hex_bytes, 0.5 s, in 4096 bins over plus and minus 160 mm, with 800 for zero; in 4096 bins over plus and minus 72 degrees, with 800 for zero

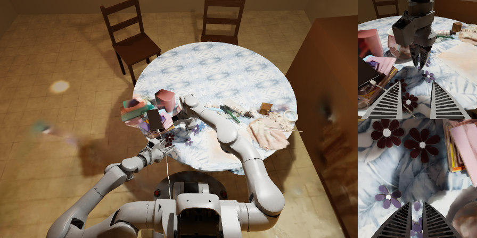R 26 1239 706, 1 100 1, -31 0 95, 21. L -91 1121 561, 48 58 66, 81 0 -59, 59. Camera 1264, -2 84 55, 100 3 0

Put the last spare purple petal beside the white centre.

8067FB803800800800CEE8008008008008008007F0
